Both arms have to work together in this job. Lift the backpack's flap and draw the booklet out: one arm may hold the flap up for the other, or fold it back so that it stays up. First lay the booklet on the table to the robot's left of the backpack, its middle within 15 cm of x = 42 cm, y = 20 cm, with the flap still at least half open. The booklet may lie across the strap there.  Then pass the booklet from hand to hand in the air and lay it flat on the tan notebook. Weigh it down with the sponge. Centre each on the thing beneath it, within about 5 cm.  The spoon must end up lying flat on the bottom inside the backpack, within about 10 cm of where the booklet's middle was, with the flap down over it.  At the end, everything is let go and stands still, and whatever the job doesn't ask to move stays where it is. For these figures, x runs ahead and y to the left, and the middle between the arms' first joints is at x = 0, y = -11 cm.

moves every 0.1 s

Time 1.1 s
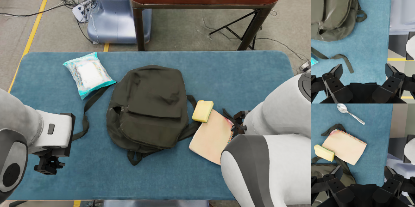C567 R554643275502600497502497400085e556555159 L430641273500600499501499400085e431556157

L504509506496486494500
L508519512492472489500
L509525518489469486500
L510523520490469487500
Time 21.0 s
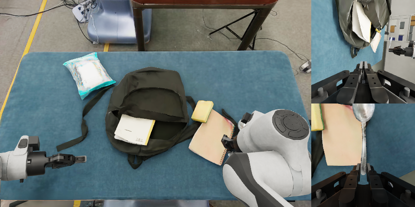C567 R564680277500600500586500449012e567549181 L430679270589543514542410510001e416551212

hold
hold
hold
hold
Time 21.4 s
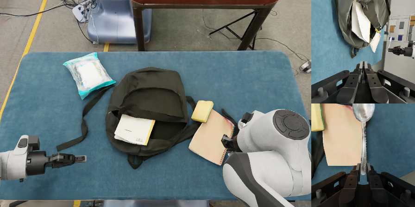C567 R564680277500600500586500449012e567549182 L430678271589542514541410510001e417551212

hold
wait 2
L508506511500497502526
L516512522500494504526
L521516527500493505524
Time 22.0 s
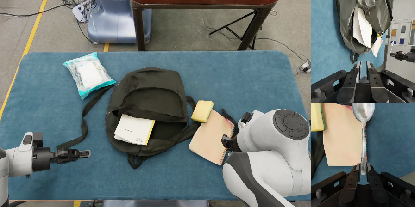C567 R564680277500600500586500449012e567549182 L434681276587545518544411513015e418551213

L521515526500492505540
L517514527500491505534
L518514524500493505526
L518515520500495504532
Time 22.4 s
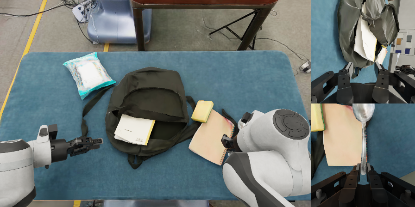C567 R564680277500600500586500449012e567549182 L441687287582551527548414518048e421552217

L514514517501496503524
L512512513501496502516
L511510510500497502508
L506505505
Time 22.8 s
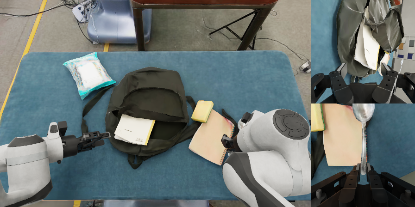C567 R564680277500600500586500449012e567549182 L446691291579553530549415520068e422553222

L504505503
L504506503
L506508503
L506507503
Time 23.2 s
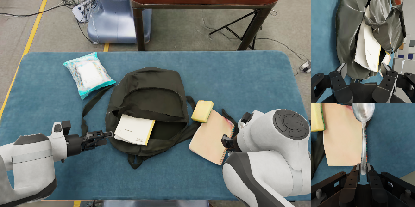C567 R564680277500600500586500449012e567549182 L448693293579553530549415520068e422554225

L505505502
L505505502
L505506502
L503504502
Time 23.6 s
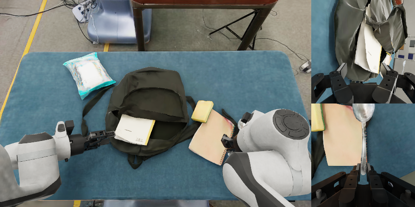C567 R564680277500600500586500449012e567549182 L450695293579553530549415520068e423555226

L501502501
hold
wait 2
L502503502499497493493
L504505504497496486493
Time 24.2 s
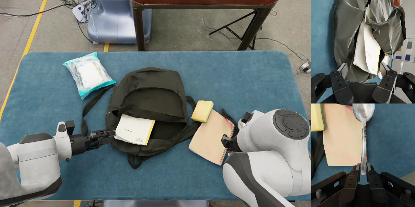C567 R564680277500600500586500449012e567549182 L451695294582548532543412522063e422556229

L508508506498497488490
L510507509499498494495
L512501506499499497500
L510502503500500499492
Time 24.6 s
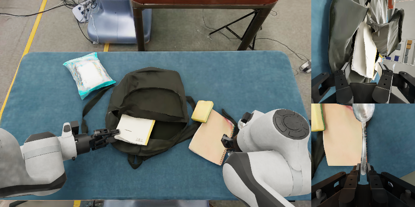C567 R564680277500600500586500449012e567549182 L455697296585541533534409524055e421561236

L506503503500499500492
L509502504500499500494
L508502502
L500503499500500500476
